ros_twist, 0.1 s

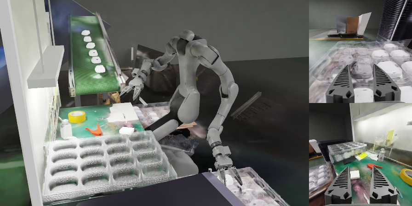R 433 22 459, 65 67 -37, 72 -70 -1, 87. L 1 630 84, 9 86 -50, 100 -9 1, 91. Camera 883 1744 1064, -33 -88 -34, -94 35 0

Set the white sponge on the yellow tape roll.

right_twist: {linear: {x: 0.000, y: 0.000, z: 0.000}, angular: {x: 0.00, y: 0.00, z: 0.00}}
right_gripper: {position: 0.088}
left_twist: {linear: {x: -0.002, y: 0.005, z: 0.051}, angular: {x: 0.00, y: 0.00, z: 0.00}}
left_gripper: {position: 0.091}
